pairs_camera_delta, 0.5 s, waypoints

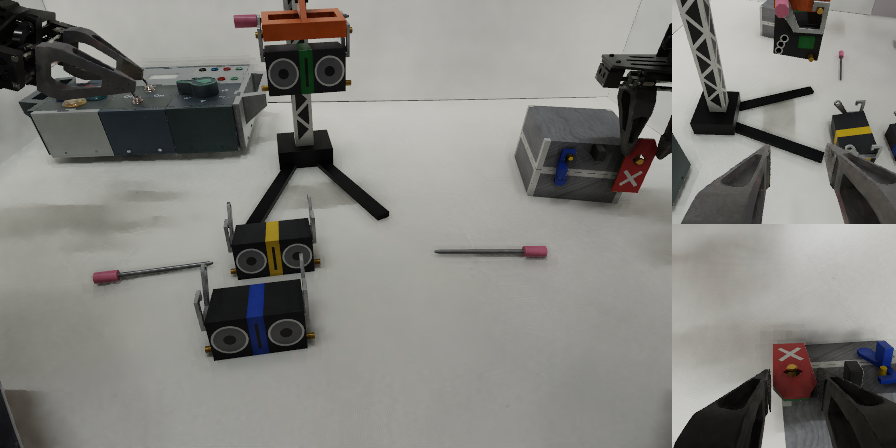R 363 -92 476, 1 79 61, -97 -13 20, 29. L -226 -157 436, 93 19 33, 15 60 -78, 35. Camera 315, -2 -79 -61

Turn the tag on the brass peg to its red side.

R: position x=+1 y=+1 z=+3 rotation rx=+0.0 ry=+0.1 rz=+0.0 grip=+14 | L: position x=-14 y=+69 z=-13 rotation rx=-0.2 ry=-2.4 rz=+0.6 grip=+1
